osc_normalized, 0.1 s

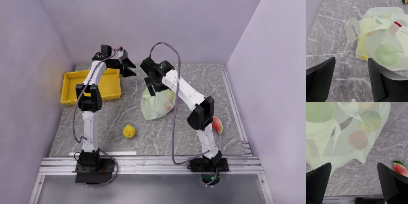R 364 -55 194, 45 -11 -89, 29 -92 26, 82. L 536 113 177, 9 -97 -21, -100 -9 1, 60. Camera -177 8 952, 52 -1 -85, -1 -100 1

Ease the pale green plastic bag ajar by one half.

[0.000, 0.000, 0.000, 0.000, 0.000, 0.000, -0.90, 0.002, -0.078, -0.030, -0.003, 0.008, 0.003, -0.34]
